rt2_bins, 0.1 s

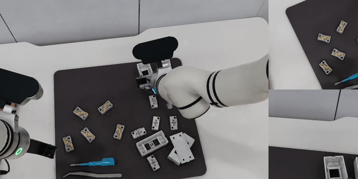R 500 -60 53, 58 8 -81, 16 -99 1, 35. L 294 201 167, 19 -9 -98, -42 -91 0, 21. Camera 92 34 789, 45 -6 -89, -13 -99 0

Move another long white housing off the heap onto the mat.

0 129 128 123 128 128 129 255 128 128 128 128 128 128 165
